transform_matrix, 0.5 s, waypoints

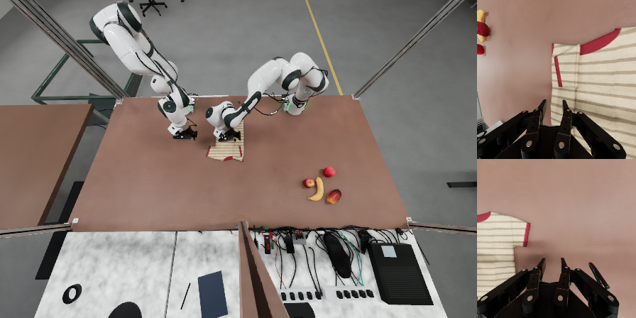R 366 -369 123, 0 0 -100, 2 -100 0, 38. L 353 -15 83, 1 47 -88, -4 -88 -47, 39. Camera 877 -12 1040, -35 1 -94, 1 100 0
right matrix: 1.000 0.020 -0.002 0.366 0.020 -1.000 -0.003 -0.369 -0.002 0.003 -1.000 0.123; gripper: 0.038
left matrix: 0.999 -0.041 0.014 0.353 -0.042 -0.883 0.467 -0.015 -0.007 -0.467 -0.884 0.083; gripper: 0.039

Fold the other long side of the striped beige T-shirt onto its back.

right matrix: 1.000 0.023 -0.006 0.364 0.023 -1.000 -0.005 -0.329 -0.006 0.005 -1.000 0.118
left matrix: 0.999 -0.036 0.013 0.354 -0.038 -0.886 0.463 -0.007 -0.005 -0.463 -0.886 0.123; gripper: 0.038
